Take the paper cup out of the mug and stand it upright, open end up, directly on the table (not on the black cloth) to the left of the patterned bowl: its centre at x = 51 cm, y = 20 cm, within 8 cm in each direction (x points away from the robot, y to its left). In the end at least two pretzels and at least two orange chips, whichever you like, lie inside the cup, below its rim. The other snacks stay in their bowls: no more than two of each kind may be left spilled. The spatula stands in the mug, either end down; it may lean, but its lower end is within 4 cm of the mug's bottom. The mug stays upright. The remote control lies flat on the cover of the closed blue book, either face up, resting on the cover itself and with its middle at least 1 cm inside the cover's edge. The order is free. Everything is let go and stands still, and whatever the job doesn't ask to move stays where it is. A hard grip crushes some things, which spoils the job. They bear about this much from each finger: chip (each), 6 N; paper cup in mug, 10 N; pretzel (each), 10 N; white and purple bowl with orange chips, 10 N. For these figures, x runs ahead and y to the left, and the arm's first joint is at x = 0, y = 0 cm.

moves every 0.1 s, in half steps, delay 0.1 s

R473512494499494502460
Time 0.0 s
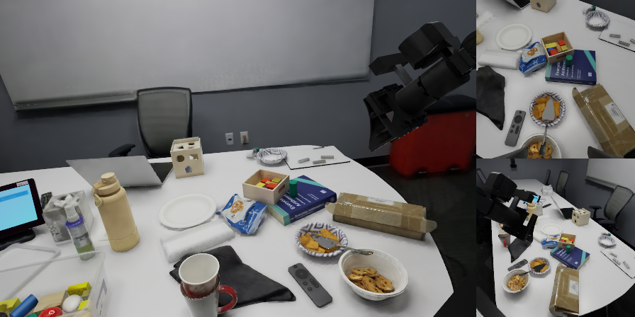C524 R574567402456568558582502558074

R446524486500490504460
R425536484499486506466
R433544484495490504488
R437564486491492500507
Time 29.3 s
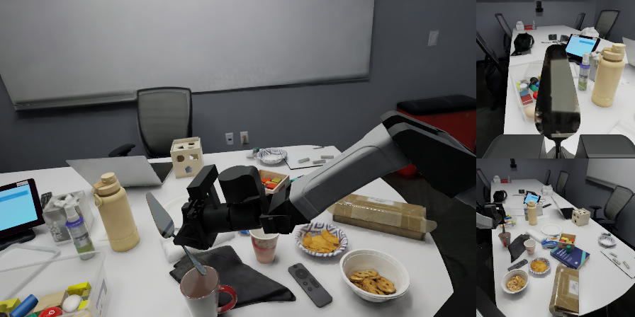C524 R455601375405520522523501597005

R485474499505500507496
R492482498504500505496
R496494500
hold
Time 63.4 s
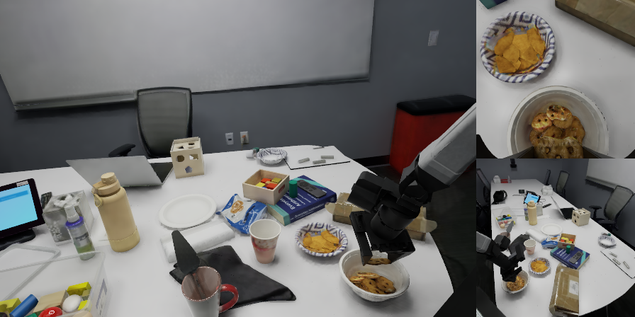C524 R568632379496587549600503503058

hold
R472494517504500502500
R447486530506502501500
R422478546509502500500
R408470555511504504500
R416470554512504502500
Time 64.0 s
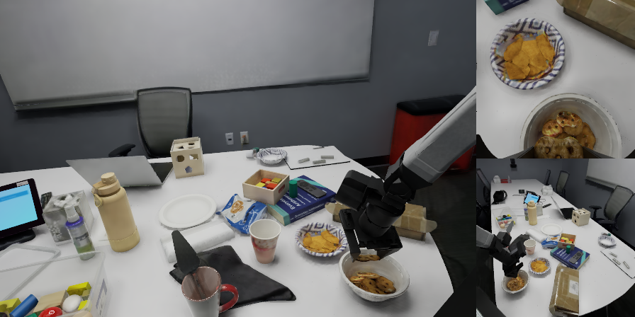C524 R559630385496586552600503503058

R426476548510506499500
R432480545509504496500
R430480544509504496500
R431480547509504496500
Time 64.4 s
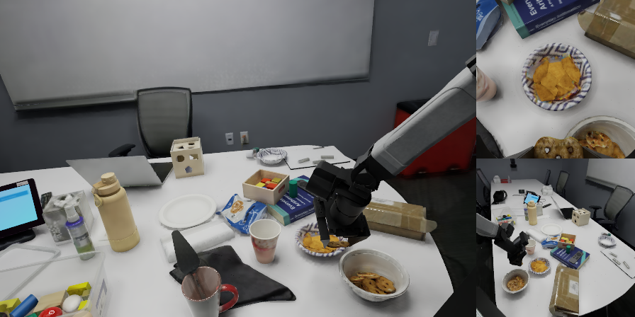C524 R546627392496582557600504501058

R428478547509506496500
R431480547509506496500
R432480545509506496500
R433484543509504496500
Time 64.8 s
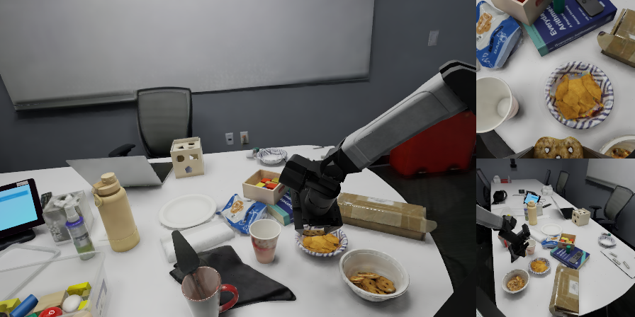C524 R534623399497579561600504500058

R433490543510504494500
R435494544508504493500
R435498544508504493500
R435502544508504493500
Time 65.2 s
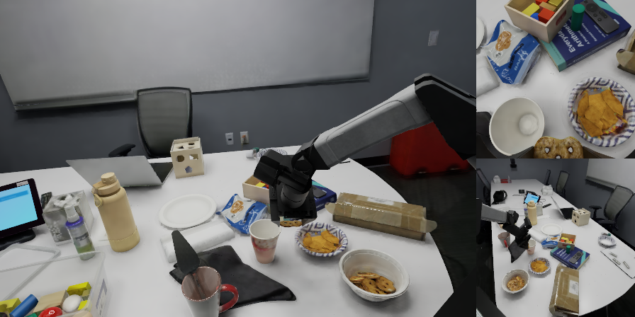C524 R521621407498576565600504498058

R441504541508504493500
R462508527506504494500
R473516520504504493500
R480520516502502492500
